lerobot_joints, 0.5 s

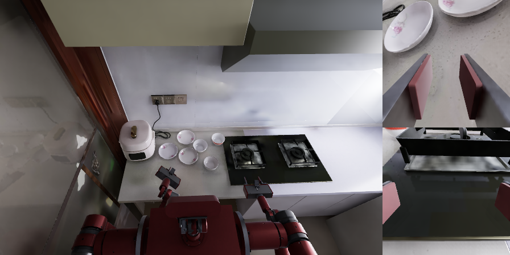R joints 72 -71 -75 -125 23 44 -1, 385 -436 57, 92 -2 -40, -1 -100 2, 91. L joints -79 -115 147 -120 52 83 10, 472 117 67, 78 -12 -62, -45 -79 -41, 25. Camera -119 19 1201, 66 -4 -75, -5 -100 1
{"right_j1.pos": 72.1, "right_j2.pos": -71.3, "right_j3.pos": -74.6, "right_j4.pos": -125.5, "right_j5.pos": 23.4, "right_j6.pos": 43.7, "right_j7.pos": -1.2, "right_grip.pos": 99, "left_j1.pos": -78.9, "left_j2.pos": -114.9, "left_j3.pos": 147.2, "left_j4.pos": -119.7, "left_j5.pos": 52.3, "left_j6.pos": 83.0, "left_j7.pos": 10.5, "left_grip.pos": 28}

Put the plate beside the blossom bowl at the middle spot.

{"right_j1.pos": 71.8, "right_j2.pos": -71.1, "right_j3.pos": -74.7, "right_j4.pos": -125.2, "right_j5.pos": 23.5, "right_j6.pos": 43.3, "right_j7.pos": -1.2, "right_grip.pos": 99, "left_j1.pos": -95.2, "left_j2.pos": -127.0, "left_j3.pos": 147.3, "left_j4.pos": -90.3, "left_j5.pos": 46.9, "left_j6.pos": 94.6, "left_j7.pos": 27.8, "left_grip.pos": 27}
